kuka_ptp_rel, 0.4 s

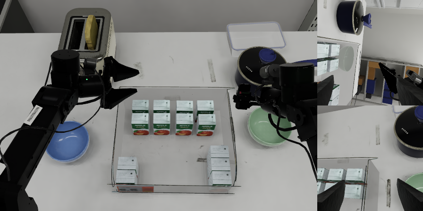R joints 10 89 96 -56 -8 13, 391 -228 235, 66 23 -71, 7 -97 -25, 69. L joints -10 100 88 -15 59 -66, 428 79 239, 27 -93 -26, 12 -23 97, 74. Camera -24 6 898, 50 1 -87, 0 -100 -1

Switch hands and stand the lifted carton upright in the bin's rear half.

END
